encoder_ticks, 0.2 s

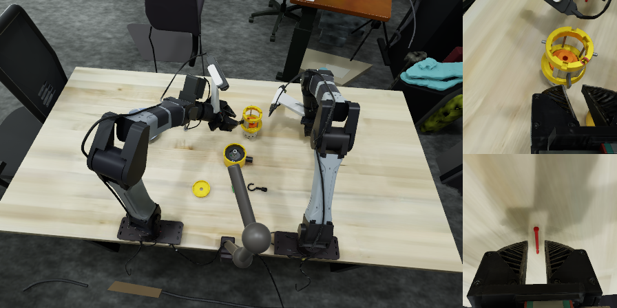R joints 1 137 116 -75 18 -71, 437 -300 22, -10 -31 -95, 96 -30 0, 23. L joints -17 96 61 -11 37 33, 390 12 134, 36 -73 -58, -90 -43 -1, 26. Camera -170 -8 846, 50 3 -87, 9 -100 2
2054,3609,3366,1193,2255,1240,23,1853,3142,2744,1924,2466,2418,26

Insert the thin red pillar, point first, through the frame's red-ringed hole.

2042,3598,3351,1206,2251,1222,22,1853,3142,2744,1924,2466,2418,26
